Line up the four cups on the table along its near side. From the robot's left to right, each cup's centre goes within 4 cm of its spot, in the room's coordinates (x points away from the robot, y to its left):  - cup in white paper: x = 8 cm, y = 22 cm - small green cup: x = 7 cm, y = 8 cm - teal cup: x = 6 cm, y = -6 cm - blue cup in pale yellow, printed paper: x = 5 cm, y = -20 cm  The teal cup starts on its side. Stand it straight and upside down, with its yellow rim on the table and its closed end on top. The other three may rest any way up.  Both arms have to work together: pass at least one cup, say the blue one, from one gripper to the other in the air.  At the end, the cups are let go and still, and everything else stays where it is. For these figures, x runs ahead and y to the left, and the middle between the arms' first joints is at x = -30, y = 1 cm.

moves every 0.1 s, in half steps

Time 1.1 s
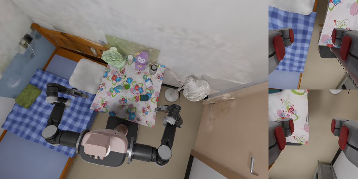C576 R574793262500600500599500484105e592739236 L370787301503600501598497481104e342735282

R493504507497508505492 L513502504502504498491
R489508516495518507495 L522504510506508497495
R474514535489536516508e514478498 L550512519509518494510e490498500
R460522550484550523500e511474502 L574516527513526492500e494502499
R460528560479564528500 L587522533517532491506
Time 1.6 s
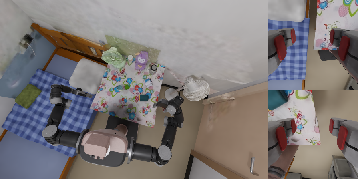C576 R567797271484598493588511455099e592736236 L384790306510599507594493466096e343737282

R449530568477570533500 L608526537520536486500
R445532569476572535500 L614526536520538486500
R445532569476574535500 L614526536520538486500
R447532568475574533500 L615528538520538486500
R445532569475572533500 L613528539518540487500
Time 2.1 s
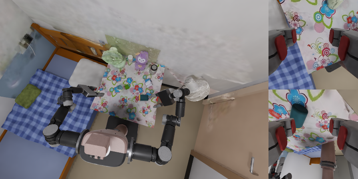C576 R551805290449586496535517408099e589734239 L415797315529594518573490433096e351745281

R450528562479564530500 L613528539518540487500
R457526556483558528500 L613528539520538486500
R472520538487540521500 L613528539520538486500
R485514521492524512500 L613528539520538486500
R494508509495512505500 L598524535516532489500
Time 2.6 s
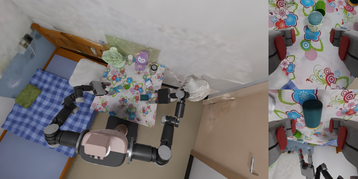C576 R542810301434575509496508400099e588741237 L446803325548585520543496410097e356752279

R500504502 L583522530514528489500
R504502501 L555514523511520494500
L531510515506510497500
L514504508
L501500506
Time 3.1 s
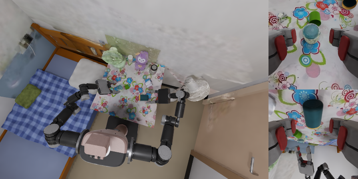C576 R542810301434575509495508400099e588741237 L458807328555582518531500405097e360753279

L497500505
L497500505
L497500505
L497500505
L497498505
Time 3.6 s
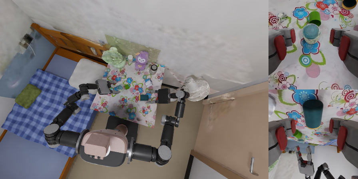C576 R542810301434575509495508400099e588741237 L458807328555582518531500405097e360753279

L496500503
hold
hold
hold
hold
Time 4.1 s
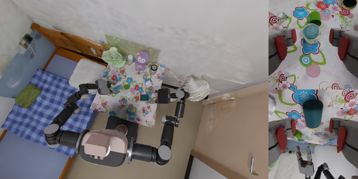C576 R542810301434575509495507400099e588741237 L457807328555582518531500405097e360753279

hold
hold
hold
hold
hold
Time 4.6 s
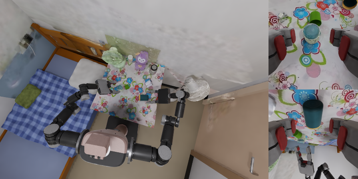C576 R542810301434575509495508400099e588741237 L457807328555582518531500405096e360753279

hold
hold
hold
hold
hold
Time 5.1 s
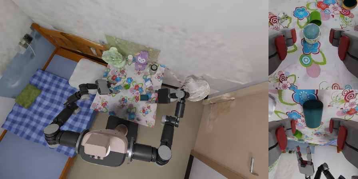C576 R542810301434575509495508400099e588741237 L457807328555582518531500405096e360753279

hold
hold
hold
hold
hold
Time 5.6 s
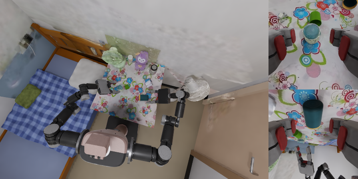C576 R542810301434575509495508400099e588741237 L457807328555582518531500405096e360753279

hold
hold
hold
hold
hold
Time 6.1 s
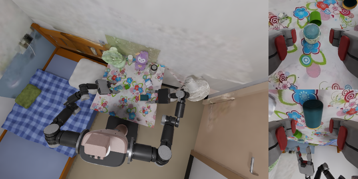C576 R542810301434575509495508400099e588741237 L457807328555582518531500405096e360753279

hold
hold
hold
hold
hold
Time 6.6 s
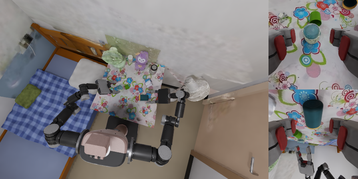C576 R542810301434575509495508400099e588741237 L457807328555582518531500405096e360753279

hold
hold
hold
hold
hold
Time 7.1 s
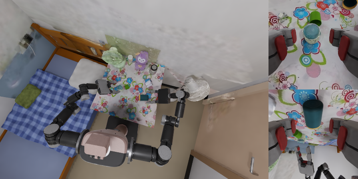C576 R542810301434575509495508400099e588741237 L457807328555582518531500405096e360753279

hold
hold
hold
hold
hold
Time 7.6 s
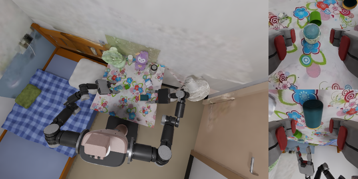C576 R542810301434575509495508400099e588741237 L457807328555582518531500405096e360753279

hold
hold
hold
hold
hold
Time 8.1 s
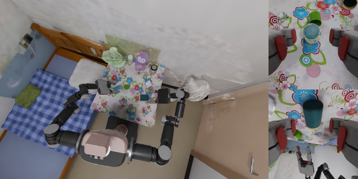C576 R542810301434575509495508400099e588741237 L457807328555582518531500405096e360753279

hold
hold
hold
hold
hold
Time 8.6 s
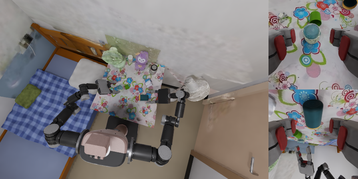C576 R542810301434575509495508400099e588741237 L457807328555582518531500405097e360753279

hold
hold
hold
hold
hold
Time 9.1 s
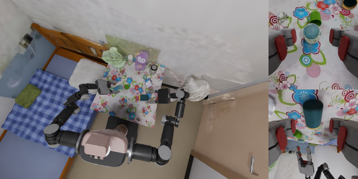C576 R542810301434575509495508400099e588741237 L457807328555582518531500405096e360753279

hold
hold
hold
hold
hold
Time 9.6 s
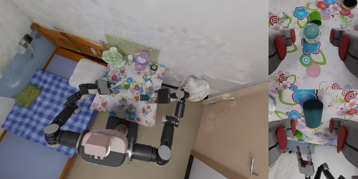C576 R542810301434575509495508400099e588741237 L457807328555582518531500405096e360753279

hold
hold
hold
hold
hold
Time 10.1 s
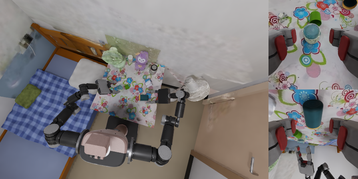C576 R542810301434575509495508400099e588741237 L457807328555582518531500405096e360753278

hold
R494510501 L505510503
R488520500 L509520504
R476538502 L518540507
R468552504 L524556510
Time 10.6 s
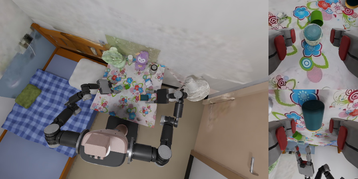C576 R539815302434575510494507400099e587744237 L460812330555582519531501405097e362755278

R468554502 L524556508
R472550503 L521550506
R478538502 L517540505
R482530501 L513534504
R486520502500498500460 L509522503500500500460
